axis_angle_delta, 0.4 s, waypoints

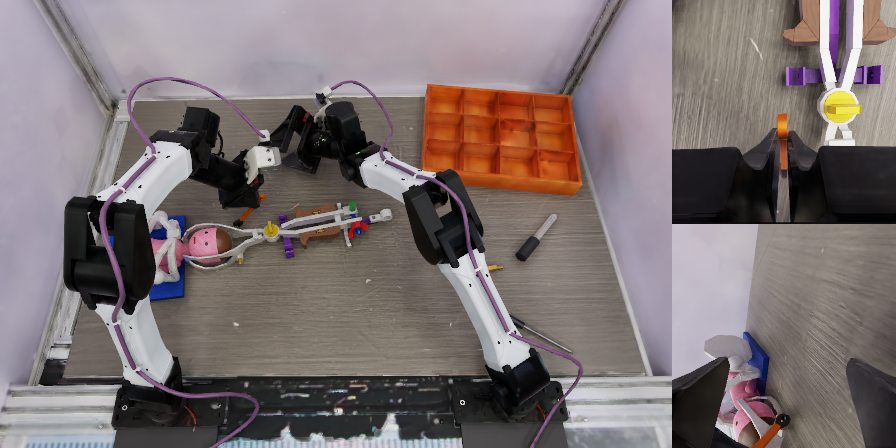R 523 132 80, 43 85 -29, 20 -40 -89, 89. L 387 163 94, 12 -65 -75, -98 -19 1, 6. Camera -162 -9 962, 49 1 -87, -1 -100 -2

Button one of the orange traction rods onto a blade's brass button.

right gripper: 8.9
left position: 0.1 0.4 -0.5; rotation: 0.96 -0.02 0.26 2.2; gripper: 0.0
